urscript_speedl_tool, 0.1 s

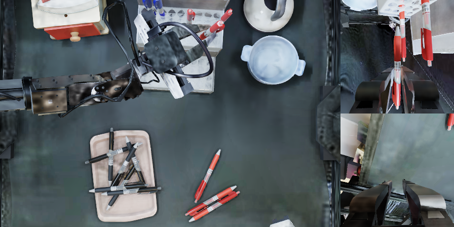R 277 755 -255, 21 97 13, -38 -4 93, 16. L 70 587 156, 84 24 48, -47 -12 88, 8. Camera 852, 1 100 2, 100 -1 0

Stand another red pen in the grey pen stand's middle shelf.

speedl(in_tool([0.005, -0.009, 0.003, 0.01, -0.04, -0.03]), a=5) # right
rq_move(191) # right
speedl(in_tool([-0.001, 0.008, 0.012, -0.04, -0.06, -0.11]), a=5) # left
rq_move(255) # left
